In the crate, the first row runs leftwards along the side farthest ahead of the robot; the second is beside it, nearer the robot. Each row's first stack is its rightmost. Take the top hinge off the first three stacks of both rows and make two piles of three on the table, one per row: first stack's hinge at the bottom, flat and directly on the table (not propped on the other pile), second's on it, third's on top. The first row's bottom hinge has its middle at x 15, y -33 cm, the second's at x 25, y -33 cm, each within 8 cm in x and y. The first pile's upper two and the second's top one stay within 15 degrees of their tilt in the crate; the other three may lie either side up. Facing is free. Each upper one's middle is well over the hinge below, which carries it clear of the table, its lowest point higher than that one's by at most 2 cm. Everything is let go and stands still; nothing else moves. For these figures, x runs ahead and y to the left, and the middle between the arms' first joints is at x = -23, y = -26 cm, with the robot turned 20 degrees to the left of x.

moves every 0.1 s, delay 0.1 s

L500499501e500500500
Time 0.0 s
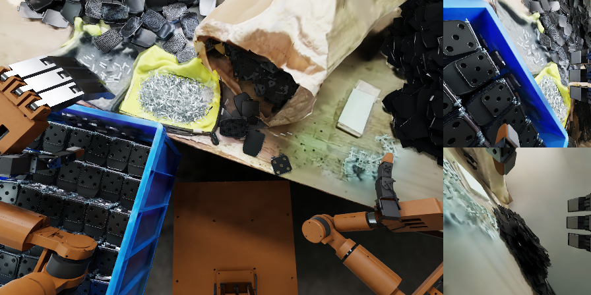C580 R623632266499538593400499500114e621628176 L407626284499600503499497600121e416624213

R501503499 L500498505e500500500
R501503499 L501496509501499501500e499499501
L503493514501499502500e498499502
L504490519501500502500e496498503
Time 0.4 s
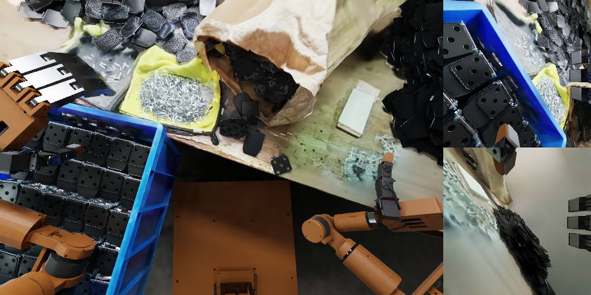C580 R623632266499538593400499500114e621628176 L408624287498600503500497600121e415623214

L506487523502500503500e494498505
L508484525503499503500e494498505
L511483527503499503500e494497505
L513480530503500504500e491496507
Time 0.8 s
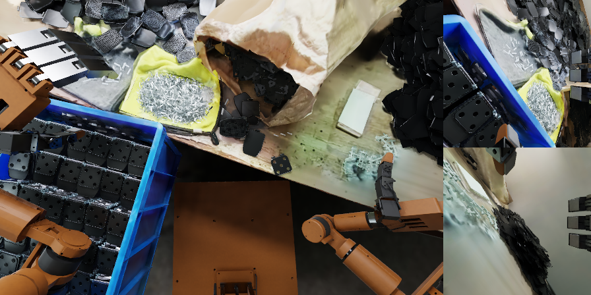C580 R623632266499538593400499500114e621628176 L411618296495600506501494600121e413622216

L516478532503500505500e489496507
L519476532504499505500e489495507
L523475531505499504500e489495507
L526475530505499504500e487494507
